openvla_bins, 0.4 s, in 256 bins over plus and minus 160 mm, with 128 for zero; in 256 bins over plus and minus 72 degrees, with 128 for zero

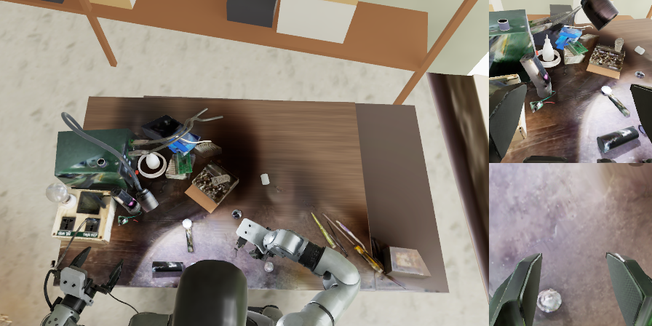R 37 232 1084, -30 23 93, 53 -77 36, 48. L -331 223 908, 35 -71 61, 93 31 -17, 82. Camera 1145, 2 -40 -92

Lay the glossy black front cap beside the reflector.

99 87 147 137 122 147 161 128 128 128 128 128 128 255
